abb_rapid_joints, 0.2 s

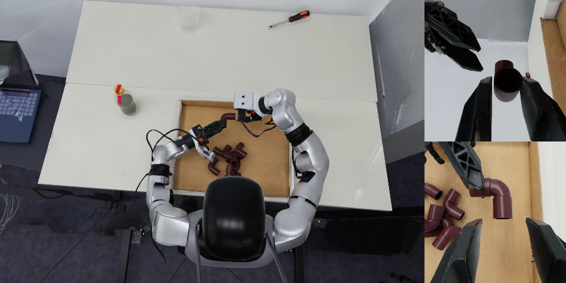R joints -79 -39 44 20 13 40 76, 354 -27 163, 9 58 -81, 99 0 11, 37. L joints -28 23 -1 23 81 -61 19, 331 24 119, 48 -87 12, 9 -9 -99, 22. Camera -24 53 1003, 32 0 -95, 5 -100 2
T_ROB_R: MoveAbsJ [-79.1,-38.7,43.7,19.7,13.2,39.8,76.3], vmax, fine, tool0;
T_ROB_R: g_MoveTo 37.3;
T_ROB_L: MoveAbsJ [-28.3,22.8,-0.8,22.5,80.5,-61.3,19.1], vmax, fine, tool0;
T_ROB_L: g_MoveTo 22.2;

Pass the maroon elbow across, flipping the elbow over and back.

T_ROB_R: MoveAbsJ [-79.6,-39.0,44.1,20.2,13.1,40.0,77.5], vmax, fine, tool0;
T_ROB_R: g_MoveTo 38.2;
T_ROB_L: MoveAbsJ [-28.3,22.8,-0.7,22.7,79.7,-61.6,18.6], vmax, fine, tool0;
T_ROB_L: g_MoveTo 9.6;
